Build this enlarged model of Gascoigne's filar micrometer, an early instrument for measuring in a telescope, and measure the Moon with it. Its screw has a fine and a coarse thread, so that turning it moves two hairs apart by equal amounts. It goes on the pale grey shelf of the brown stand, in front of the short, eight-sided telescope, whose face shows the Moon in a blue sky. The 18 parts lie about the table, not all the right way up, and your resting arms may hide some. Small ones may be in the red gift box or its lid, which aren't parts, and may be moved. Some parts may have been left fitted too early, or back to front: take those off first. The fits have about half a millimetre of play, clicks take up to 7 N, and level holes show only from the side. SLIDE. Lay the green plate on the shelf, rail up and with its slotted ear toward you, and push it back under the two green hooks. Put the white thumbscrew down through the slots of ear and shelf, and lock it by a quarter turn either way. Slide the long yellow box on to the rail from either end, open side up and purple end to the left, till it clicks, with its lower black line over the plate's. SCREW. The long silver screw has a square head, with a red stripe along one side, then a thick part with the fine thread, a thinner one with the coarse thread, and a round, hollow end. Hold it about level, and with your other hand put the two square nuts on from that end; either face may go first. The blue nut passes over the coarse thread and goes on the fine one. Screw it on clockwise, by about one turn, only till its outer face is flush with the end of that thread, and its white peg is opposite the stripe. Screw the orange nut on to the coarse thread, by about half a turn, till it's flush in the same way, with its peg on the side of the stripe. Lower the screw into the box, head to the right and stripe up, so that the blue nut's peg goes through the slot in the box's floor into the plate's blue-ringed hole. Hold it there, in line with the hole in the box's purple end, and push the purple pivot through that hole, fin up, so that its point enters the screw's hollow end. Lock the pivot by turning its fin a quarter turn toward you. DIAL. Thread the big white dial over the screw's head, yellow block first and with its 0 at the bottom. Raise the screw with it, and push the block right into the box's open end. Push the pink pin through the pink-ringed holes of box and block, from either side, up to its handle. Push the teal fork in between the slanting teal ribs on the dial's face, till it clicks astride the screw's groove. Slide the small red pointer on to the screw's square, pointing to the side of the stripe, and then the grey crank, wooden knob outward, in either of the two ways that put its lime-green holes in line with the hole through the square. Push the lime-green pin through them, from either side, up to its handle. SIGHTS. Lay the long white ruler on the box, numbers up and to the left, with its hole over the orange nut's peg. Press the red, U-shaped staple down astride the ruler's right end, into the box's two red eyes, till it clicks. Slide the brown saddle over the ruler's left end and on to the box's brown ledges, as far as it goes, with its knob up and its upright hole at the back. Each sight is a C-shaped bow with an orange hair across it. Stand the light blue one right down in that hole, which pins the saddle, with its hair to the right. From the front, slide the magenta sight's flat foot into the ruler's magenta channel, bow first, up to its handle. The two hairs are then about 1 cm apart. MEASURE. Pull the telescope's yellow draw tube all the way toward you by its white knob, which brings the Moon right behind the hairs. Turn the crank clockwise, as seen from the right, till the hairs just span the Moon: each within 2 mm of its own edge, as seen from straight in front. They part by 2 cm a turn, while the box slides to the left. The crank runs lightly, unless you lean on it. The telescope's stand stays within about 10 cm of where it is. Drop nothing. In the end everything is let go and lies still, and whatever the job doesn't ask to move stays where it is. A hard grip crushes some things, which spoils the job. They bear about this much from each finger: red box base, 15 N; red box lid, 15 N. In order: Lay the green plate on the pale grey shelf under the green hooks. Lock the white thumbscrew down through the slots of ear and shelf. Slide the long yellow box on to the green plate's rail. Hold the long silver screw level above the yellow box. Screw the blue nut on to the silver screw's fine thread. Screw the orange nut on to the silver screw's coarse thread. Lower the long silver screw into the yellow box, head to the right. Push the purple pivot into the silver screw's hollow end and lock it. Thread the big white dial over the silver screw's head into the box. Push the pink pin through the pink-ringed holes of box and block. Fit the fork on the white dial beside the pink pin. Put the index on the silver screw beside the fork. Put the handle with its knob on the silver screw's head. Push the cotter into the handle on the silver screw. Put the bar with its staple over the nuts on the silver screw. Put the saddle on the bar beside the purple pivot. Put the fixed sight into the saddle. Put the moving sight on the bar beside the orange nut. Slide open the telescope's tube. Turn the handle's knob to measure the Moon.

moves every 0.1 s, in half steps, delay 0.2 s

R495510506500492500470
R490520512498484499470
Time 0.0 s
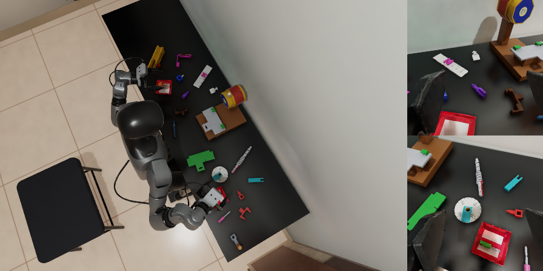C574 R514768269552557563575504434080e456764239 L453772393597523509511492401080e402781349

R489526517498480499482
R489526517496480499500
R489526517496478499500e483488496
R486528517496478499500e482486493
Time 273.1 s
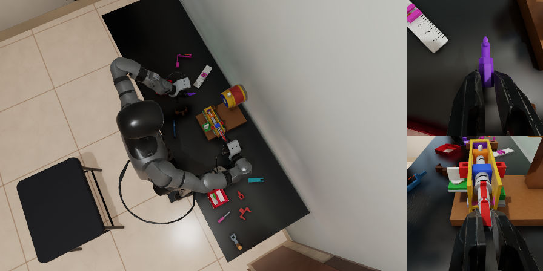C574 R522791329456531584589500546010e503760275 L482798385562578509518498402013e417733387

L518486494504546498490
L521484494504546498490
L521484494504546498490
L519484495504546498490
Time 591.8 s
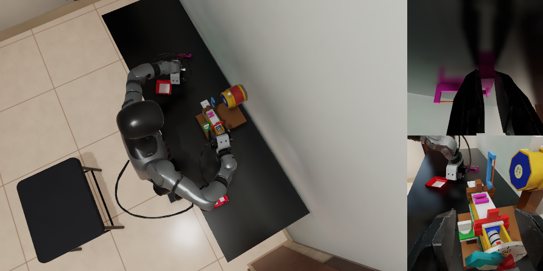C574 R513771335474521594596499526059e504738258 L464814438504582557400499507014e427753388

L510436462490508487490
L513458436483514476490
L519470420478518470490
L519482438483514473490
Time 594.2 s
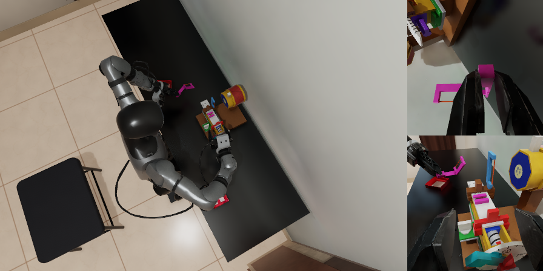C574 R513771335474521594596499526059e504738258 L470791380578563493442576529014e413719380

L528486422474522469490
L530486422474522469490
L530484422474522469490
L531482424476522470490
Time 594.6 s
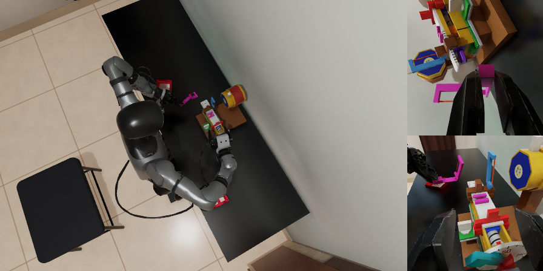C574 R513771335474521594596499526059e504738258 L476788367586543474462590523014e413726384

L531480424477524468490
L518488450484516479490
L515490456485514480490
L517488457487514481490
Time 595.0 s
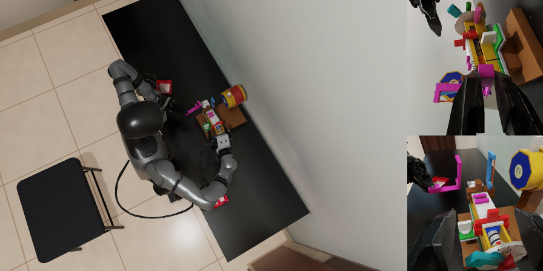C574 R513771335474521594596499526059e504738258 L482785354588521458482598513014e415737387

L519486448484516479490
L509490466490510487490
L512498479492506491490
L517500485494506495490
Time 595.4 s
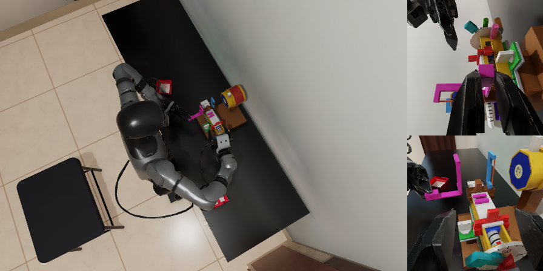C574 R513771335474521594596499526059e504738258 L485783347586507450495600506014e417746388

L520500485492506494490
L516502487494504498490
L513502487494504498490
L512502489494504498490
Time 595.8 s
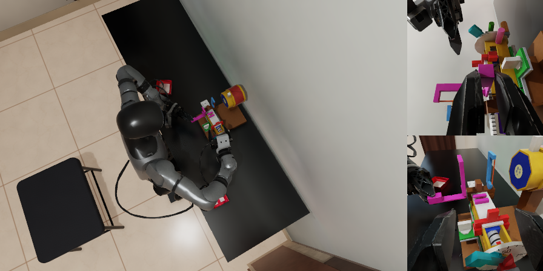C574 R513771335474521594596499526059e504738258 L488783346585503448499600505014e419750388

L510502490494504498490
L510500490494502498490
L510498490495502496490
L508498491
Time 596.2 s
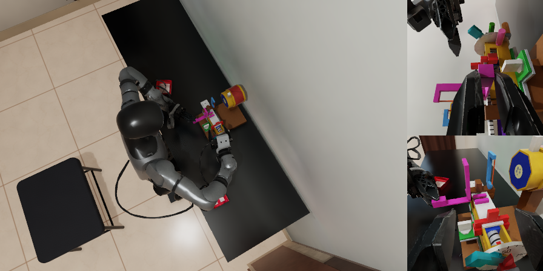C574 R513771335474521594596499526059e504738258 L491784345585501447501600503014e420752388

L504498493
L499498492
L499496492
L499496492
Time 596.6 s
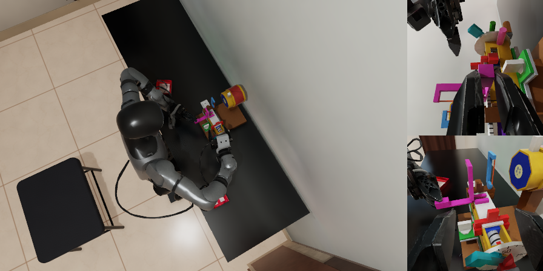C574 R513771335474521594596499526059e504738258 L492784345585500447502600503014e421754387

L499496492
L498496493
L499496494
L498498496
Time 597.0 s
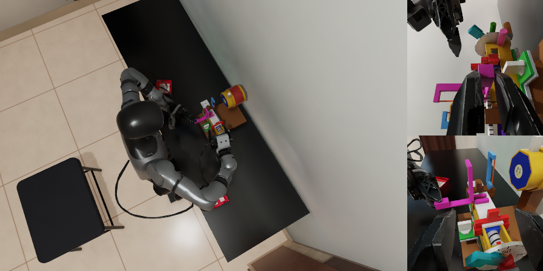C574 R513771335474521594596499526059e504738258 L492784345585500447502600502014e421754387

hold
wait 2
L502500501499502502490
L503498503
L503500505497502500490
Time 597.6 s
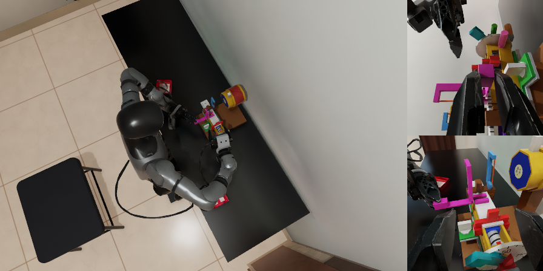C574 R513771335474521594596499526059e504738258 L492784344584499446502600502014e421754387

L505500509
L506500508
L505500507
L505500507
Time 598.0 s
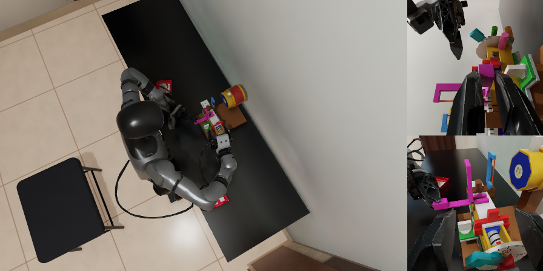C574 R513771335474521594596499526059e504738258 L492784344583499444502600501014e421754387

L505500507
L508500506
L508500506
L508500506
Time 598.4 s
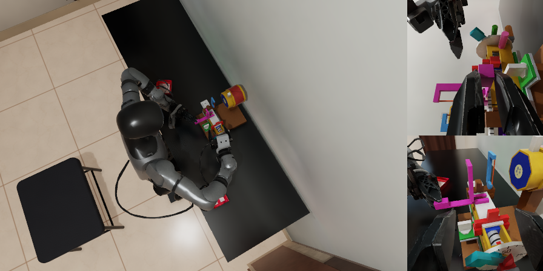C574 R513771335474521594596499526059e504738258 L492784345583499445502600501014e422754388

L509500508
L508500506
L505500504
hold
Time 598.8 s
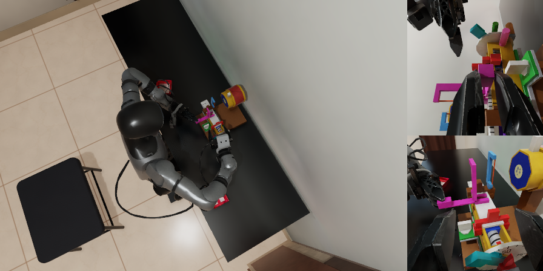C574 R513771335474521594596499526059e504738258 L493784345583498445502600500014e422754388

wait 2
L512500507
L521500512
L518500510
L517500511500498500490
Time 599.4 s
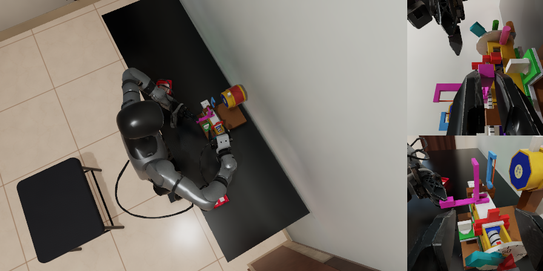C574 R513771335474521594596499526059e504738258 L495784346583498445502600500014e423754388

L517500511
L520500511
L514500509
L511498509
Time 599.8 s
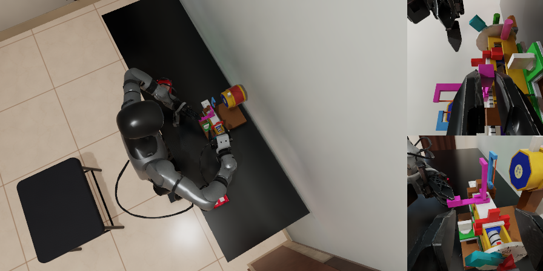C574 R513771335474521594596499526059e504738258 L498784348584498445502600500014e425755388

L511498509
L514498509
L515498510
L515498510
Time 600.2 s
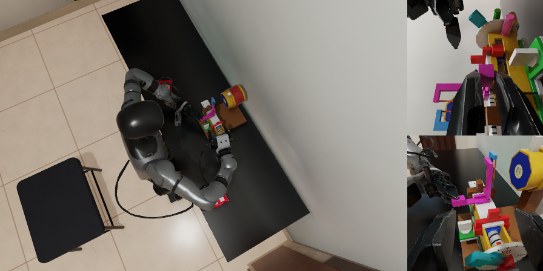C574 R513771335474521594596499526059e504738258 L499784348583498445502600500014e426755388

L511498509
L508498506
L505498504
L505498504
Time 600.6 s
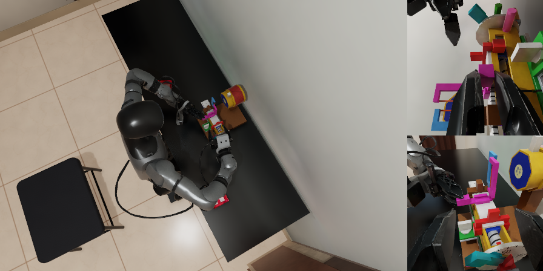C574 R513771335474521594596499526059e504738258 L501784349583498445502600500014e427756388

L505498504
L505498504
L503498503
hold
hold
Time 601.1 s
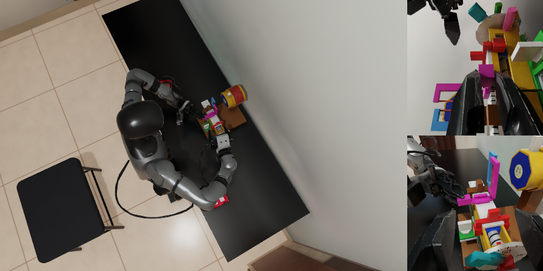C574 R513771335474521594596499526059e504738258 L501784349584499445502600500014e427756388

hold
L505498504
L508498506
L508498506
L508498506
L509498508
L509498508
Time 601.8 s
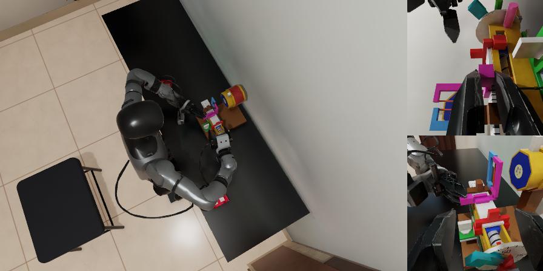C574 R513771335474521594596499526059e504738258 L502784350584499445502600500014e428756388

L505498504
L503498505
L502498504
L502498504
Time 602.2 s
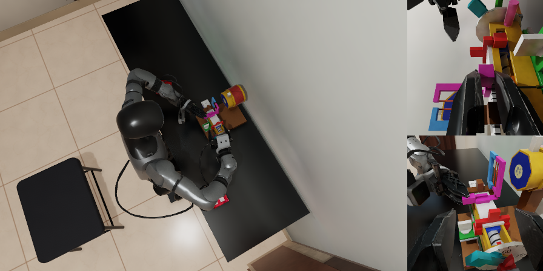C574 R513771335474521594596499526059e504738258 L503783351583499445501600500014e428756388

L502498504
L502498504
L503498503
L503498503
L503498503
L502498504
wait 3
L502498501501498498514
L502498501501498498511
L500500500500500500508
L497506497
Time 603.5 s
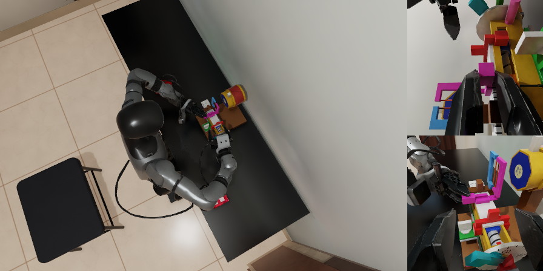C574 R513771335474521594596499526059e504738258 L504782351584497446503600500023e428756388

L497506497
L498506499
L498506499
L498506499
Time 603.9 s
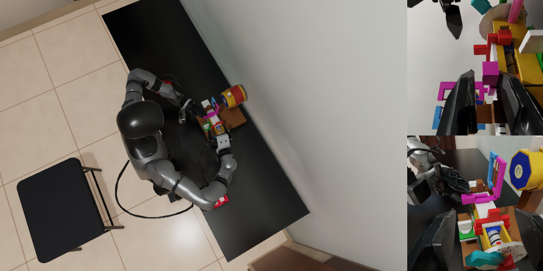C574 R513771335474521594596499526059e504738258 L504782351584497445503600500023e428756388

L498504499
L498504499
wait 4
R506498489494498495473 L492502504
R514494480489498488473 L482502509
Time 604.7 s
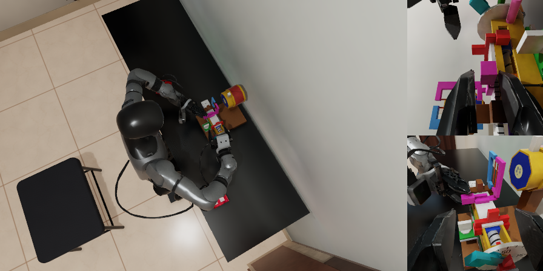C574 R513771335474521594596499526059e504738258 L503783351584498445502600500023e428756388

R521492474484496485484 L476502511
R517494475484496485500 L477500507
R517500475483496486500 L475496503
R521504471483498483500 L472494503
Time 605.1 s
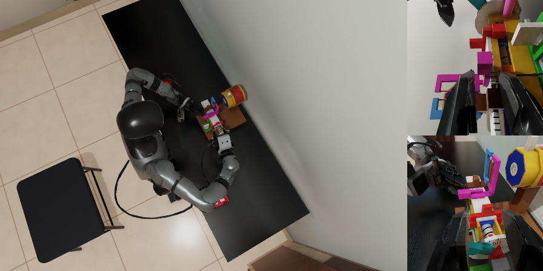C574 R515770332475528593596494528033e503735257 L502784354585499447502600501023e427755388

R524504471481496482500 L469494503496504502500
R520504475484498485500 L473494498496504502500
R518512478486498489500 L484486495490502502500
R518520478486498489500 L494476492486500504500
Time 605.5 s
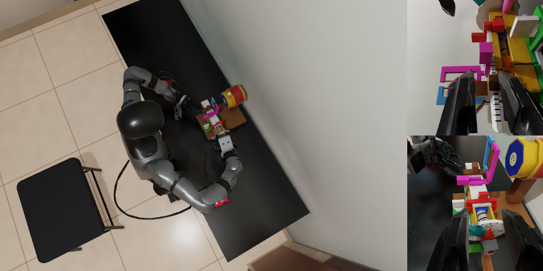C574 R518770328475539589594488532032e502732256 L498783357585499448502600501023e424752388

R521522478487498487500 L498470493482498506500
R519524480487496487500 L499468494482498506500
R515520484489496488500 L499470494483498505500
R514524486490498490500 L502472494485498503500
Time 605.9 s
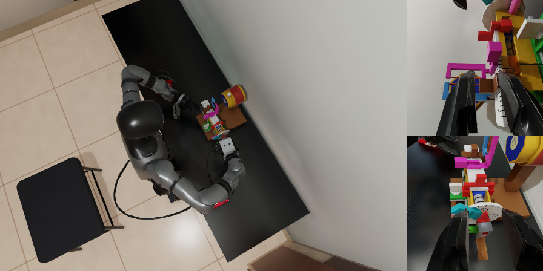C574 R521773324477548585593484534032e502731256 L497780357587499450499600495023e423750389

R513526484492498491500 L502472494485498503500
R511530486492498491500 L504472493485498503500
R511532486492498491500 L502472494486498504500
R513532487492498491500 L504472493486500504500
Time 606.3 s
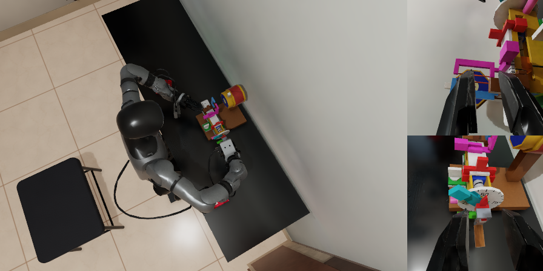C574 R523778321478554581591481538032e502732256 L498776358589497454496599487023e422748389

R514530486492498491500 L502472494487498503500
R514530486492500491500 L502472491486500501500
R514530486492500491500 L501476493486498501500
R513532487492500491500 L502478494486498501500
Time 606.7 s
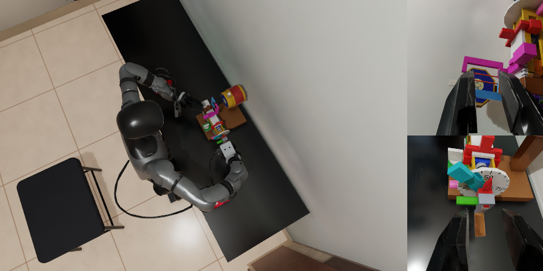C574 R524783319479559578589479540032e503734257 L499772358590497456494598481023e422746389

R513532487494498492500 L502478494487498503500
R513532484494498492500 L502478494487498503500
R514532486492500491500 L502478494487498503500
R514530486492500491500 L504478493487498503500
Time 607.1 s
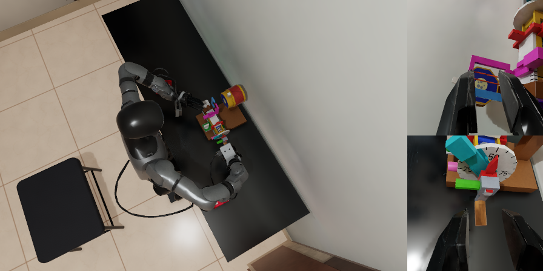C574 R526788317480563575588477542032e504736258 L500770358591496459493596474023e421745389

R513532484491500492500 L504478493487498503500
R510524488494500495500 L502482494489498501500
R509514492 L507478495482492503500
R505506497 L510470498475486505500
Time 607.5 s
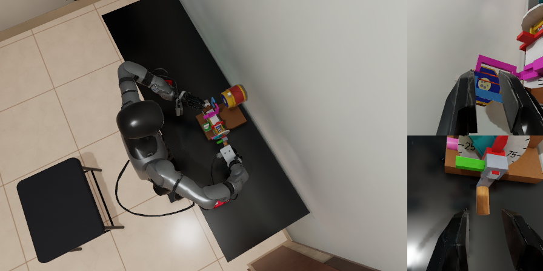C574 R527794315483567572586475544032e504738259 L501767358593496463491594468023e421744389

R503502497 L508472496476488504500
L511476499472486506500
L515480497469482506500
R503502497 L518478497462478508500
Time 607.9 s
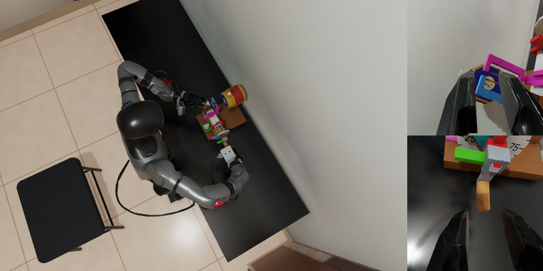C574 R528795315483568572586474544032e504739260 L503764359596495472491589456023e421743389

L518478500462476508500
L517478501462476508500
L517480501464476509500
L516480503464474507500
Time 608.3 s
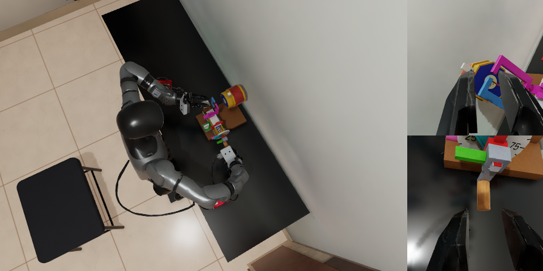C574 R528795315483568572586474544032e504739260 L506762360599497487494578438023e423745389

L517482504464474507500
L517486504462474505500
L518488507463474504500
L516490508463474501500
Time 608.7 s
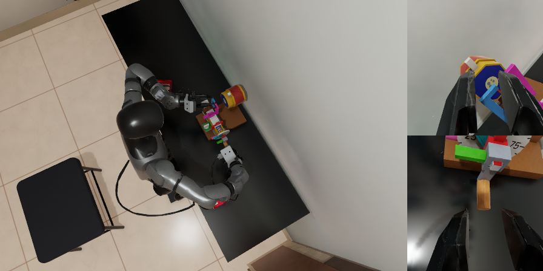C574 R528795314483568572586474544032e504739260 L510759361600503506503560420023e430750389

L517492511464474499500
L511492512476482498500
L511492512478484498500
L514488511478482495500
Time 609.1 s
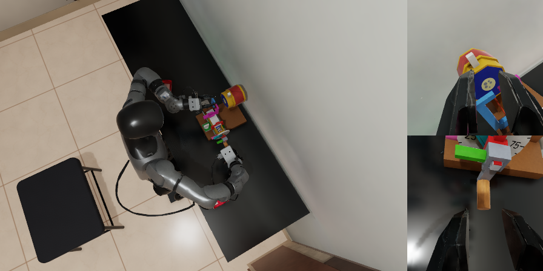C574 R528795314483568572586474544032e504739260 L513760362598508518513542410023e437755388

L515488507477482494500
L512490510478482495500
L511490512478482495500
L512488510479484494500
